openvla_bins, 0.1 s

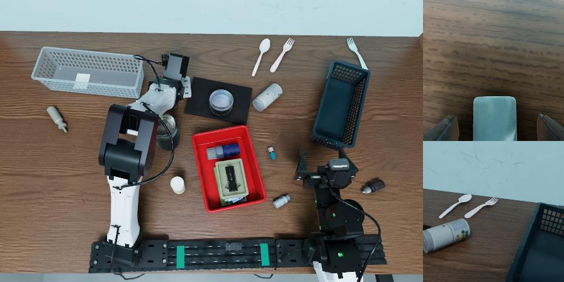R 281 30 746, 1 -92 40, 100 -2 -9, 92. L -123 -187 1000, -8 -24 97, 99 -9 6, 46. Camera 891, 2 -36 -93

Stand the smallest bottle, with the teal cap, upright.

128 128 128 128 128 128 255 128 128 128 128 128 128 44
